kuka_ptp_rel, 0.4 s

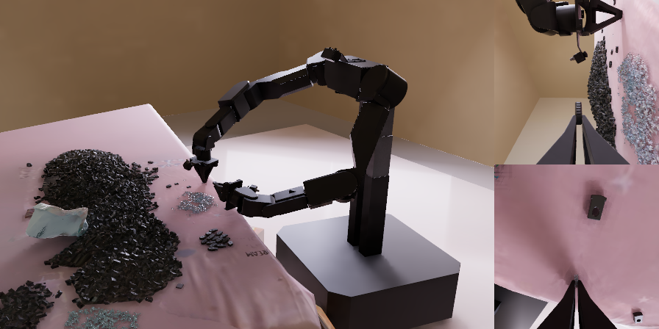R joints -65 29 90 -63 -77 -5 70, 526 -207 12, -1 -1 -100, 51 -86 0, 2. L joints 32 -15 -39 52 -54 23 47, 547 38 85, 41 -90 12, 9 -9 -99, 6. Camera 1043 1681 791, -33 -88 -34, -94 35 0

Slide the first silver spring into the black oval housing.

R: PTP_REL {A1 -4.53, A2 -0.39, A3 1.05, A4 -3.68, A5 1.02, A6 8.01, A7 2.99}
R: GRIP(0.5)
L: GRIP(0.0)
